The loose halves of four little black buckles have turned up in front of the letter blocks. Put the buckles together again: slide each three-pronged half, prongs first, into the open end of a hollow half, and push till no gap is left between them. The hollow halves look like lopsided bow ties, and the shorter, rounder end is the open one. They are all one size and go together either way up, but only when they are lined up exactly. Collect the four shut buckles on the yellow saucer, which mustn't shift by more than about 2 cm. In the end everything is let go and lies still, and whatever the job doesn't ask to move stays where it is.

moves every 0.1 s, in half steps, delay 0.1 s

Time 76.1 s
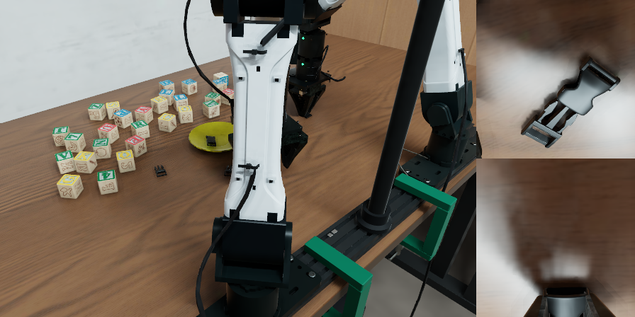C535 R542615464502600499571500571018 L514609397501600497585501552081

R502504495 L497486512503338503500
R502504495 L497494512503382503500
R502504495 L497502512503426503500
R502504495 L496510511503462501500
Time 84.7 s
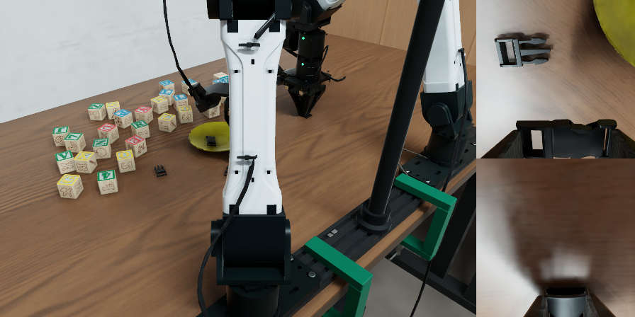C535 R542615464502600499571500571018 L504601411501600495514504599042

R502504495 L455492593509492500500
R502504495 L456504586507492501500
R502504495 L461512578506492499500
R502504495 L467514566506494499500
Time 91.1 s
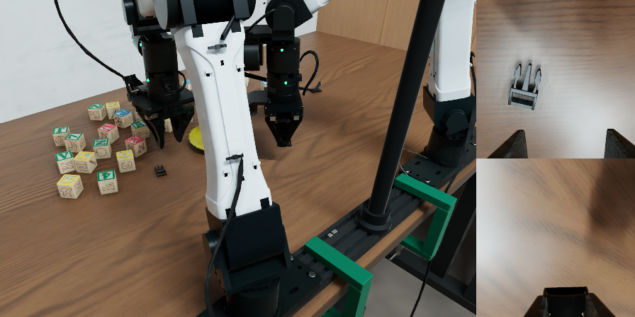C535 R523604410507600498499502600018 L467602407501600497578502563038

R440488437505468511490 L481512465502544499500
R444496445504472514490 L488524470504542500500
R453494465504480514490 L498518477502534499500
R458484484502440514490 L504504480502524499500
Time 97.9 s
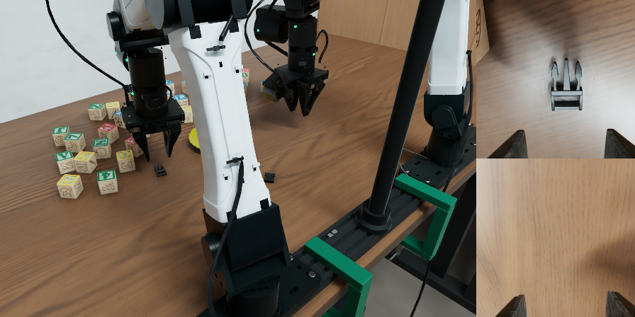C535 R536604447506600496434507575038 L463605401500600498592501540038

R499468584510518508500
R506470603512524508500
R498472578510516507500
R502474576510516507500
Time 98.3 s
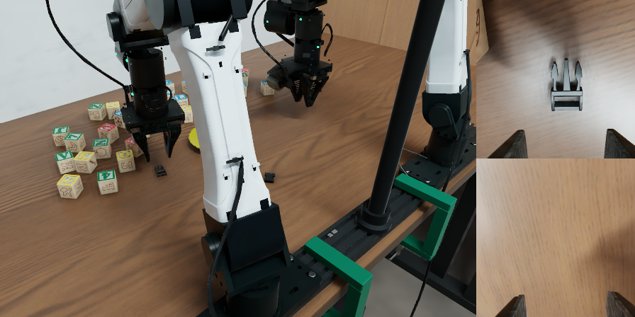C535 R540604457504600496444506583038 L463605401500600498592501540038

R504472586511518506500
R512472602511524506500
R504472580511516504500
R506474579511516504500
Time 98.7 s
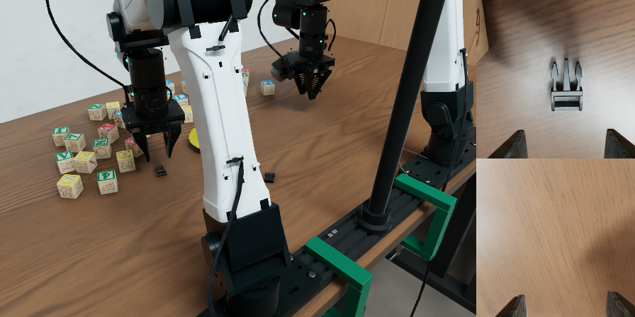C535 R543604468504600496455506589038 L463605401500600498592501540038

R509474586511520504500
R515474603511528504500
R509472582511520504500
R508472580512520503500
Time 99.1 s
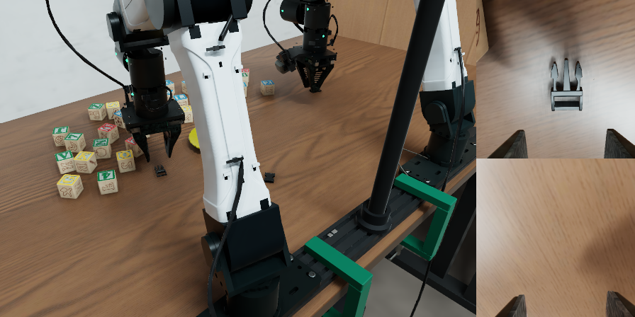C535 R547604480503600495467506594038 L463605401500600498592501540038

R512472587512522503500
R516474601512528503500
R521480598512526501500
R519484595512522501500
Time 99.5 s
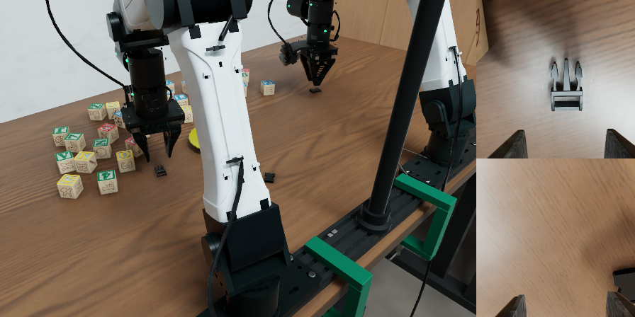C535 R551604491503600495479506598038 L463605401500600498592501540038

R508480569512562501500
R502476547511602499500
R496472530513634499500
R492472530513652499500
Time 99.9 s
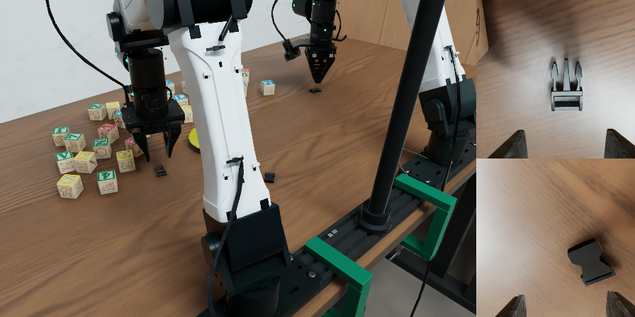C535 R553605496503600494509506599038 L463605401500600498592501540038

R494472529512660497500
R494472529512664497500
R494472529512666497500
R494474529512668497500
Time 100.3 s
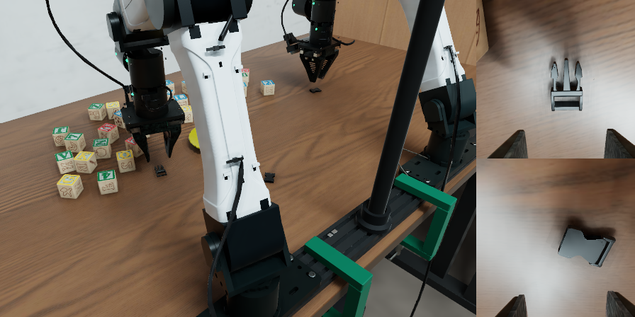C535 R553605496502600493575503566038 L463605401500600498592501540038

R493474528512668497500 L504516498
R494474529512668497500 L506530495
R494472529512668497500 L507538492
R494472529512668497500 L512544483495500498500
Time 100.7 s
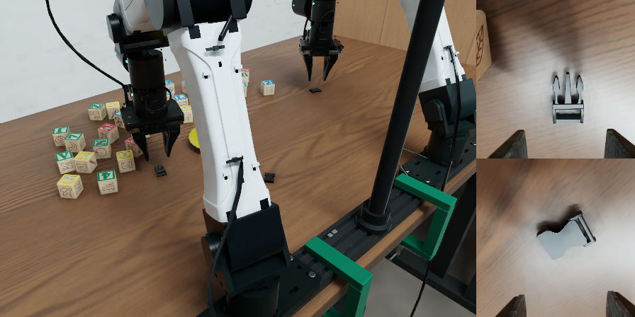C535 R554605496502600492600498491038 L463606403499600500592501540038

R494472529512668497500 L512542483494500496500
R494472529512668497500 L512538483494500496500
R494482529512622497500 L512532483
R496488528513576499500 L510526484
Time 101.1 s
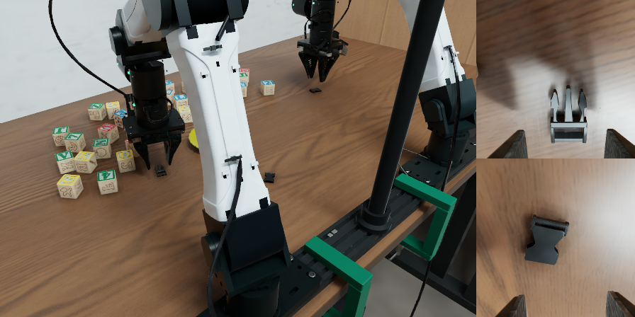C535 R554605495500600492563494423038 L463611402499600499592501540038

R496494528513538499500 L511522486
R497496526511520499500 L511520486
R499502522508510498500 L510520484
R501506517508506498500 L510520484
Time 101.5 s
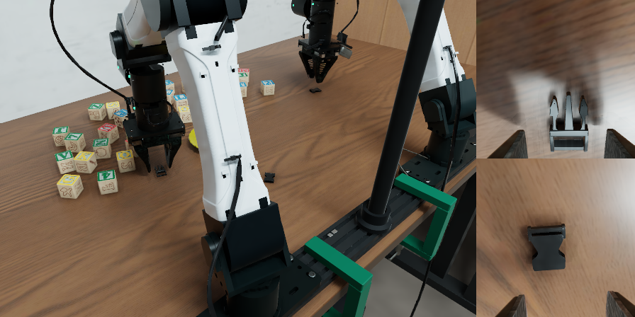C535 R553606497499600494544495410038 L463612402499600499592501540038

R503504516508504498500 L512518483
R502496514507502497500 L512516483
R501490517508502498500 L511516486
R501490517508502498500 L511514486
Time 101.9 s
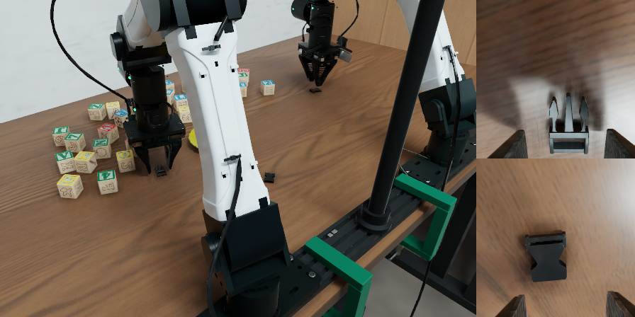C535 R553608496499600494542494410038 L463613402500600499592501540038

R501490517508502498500 L511514486
R501488517508502498500 L511514486
R500488520508500498500 L511514486
R500488520508500498500 L511514486
R500488520508500498500 L508510490
R500488520508500498500 L505506496
R500488520508500498500
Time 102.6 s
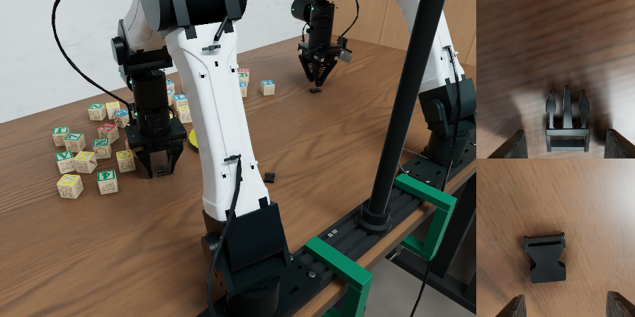C535 R553608496499600494542494410038 L464614401500600497591501540038

R499488518508500498500
R499488518506500499500
R499488518506500499500
R499488516506500499500
R500488515506500499500
R500488515506500499500
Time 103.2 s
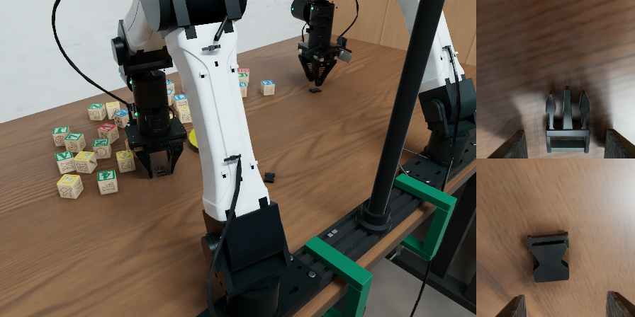C535 R553608497499600494542495410038 L464614401500600497591501541038

R500488515506500499500
R500488515506500499500
R500488515506500499500
R501490513
R502494508
R503496505
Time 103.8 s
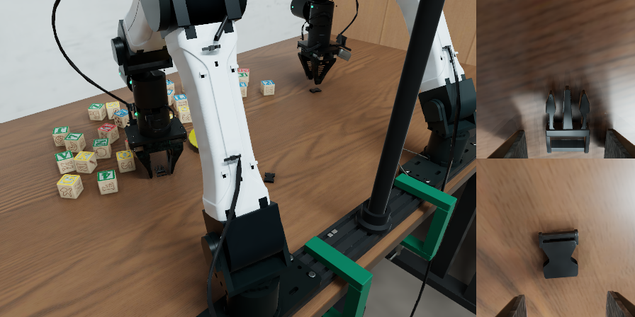C535 R553607498499600495542496409038 L464614401500600497591501541038

R502496504
R502496504
R502496504
R502496504
R502496504
R502496504
R502496504
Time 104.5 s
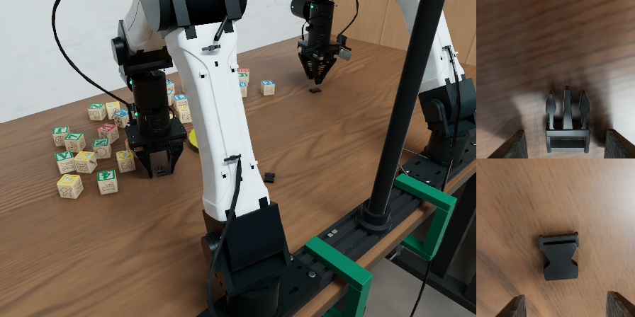C535 R553607498500600496542496409038 L464614401500600497591501541038

R499496503
R499496503
R498496501
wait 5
R498498501
R501498502503502501500
R502498504
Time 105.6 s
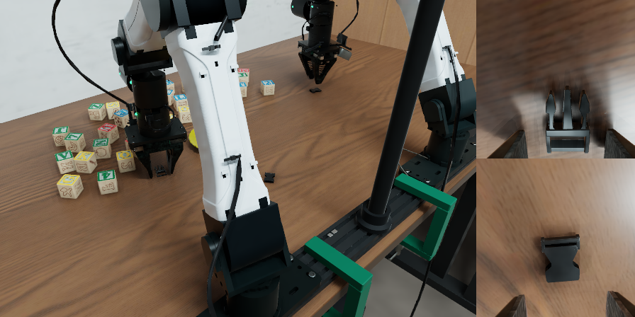C535 R553607499500600496542497409038 L464614401500600497591501541038

R504498500
R505498496
R505498496
R503498497
R502498495
R503498497
R503498497
R502498495
R502498495
R503498497
R502498495
R503498497
R503498497
R502498495
R502498495 L501502497500500500463
